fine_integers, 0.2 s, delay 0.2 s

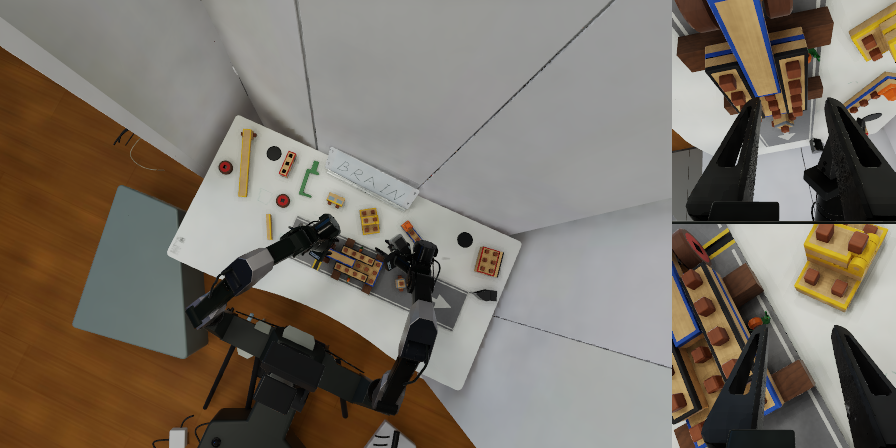R 456 -131 107, 22 73 -65, 85 -47 -24, 45. L 382 29 138, 11 -42 -90, 98 -11 16, 45. Camera 330 -4 1430, 10 4 -99, 41 -91 0
45583,-13068,10691,-21373,-11025,-7766,4538,38192,2881,13785,20627,17885,-2780,4522

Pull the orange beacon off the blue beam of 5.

50404,-17837,9483,-20871,-11540,-9683,4595,40172,2897,17409,20202,15460,-2677,4556
